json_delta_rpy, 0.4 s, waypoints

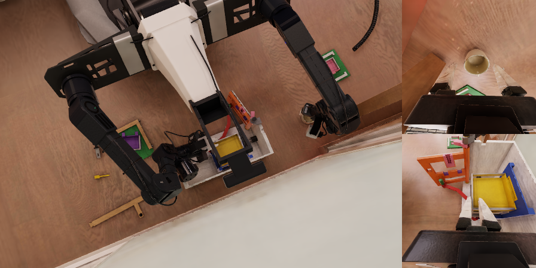R 202 0 151, 5 86 -50, 100 -6 0, 14. L 257 422 49, 0 -1 -100, -69 -73 0, 74. Camera 328 -115 1494, -13 6 -99, 42 91 0

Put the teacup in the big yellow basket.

{"left": {"position": {"x": -0.2, "y": -2.3, "z": -17.5}, "rotation": {"roll": -0.2, "pitch": 0.0, "yaw": -0.2}}}
